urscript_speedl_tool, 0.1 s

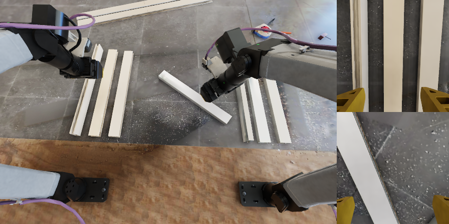R 167 494 276, -10 97 21, 85 -3 53, 76. L -288 446 320, 1 94 33, 100 -1 -2, 53. Camera 578, -2 93 36, 100 2 0

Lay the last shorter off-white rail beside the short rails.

speedl(in_tool([0.060, -0.067, 0.142, 0.16, 0.05, -0.53]), a=5) # right
rq_move(45) # right
speedl(in_tool([0.000, 0.000, 0.000, 0.00, 0.00, 0.00]), a=5) # left
rq_move(111) # left
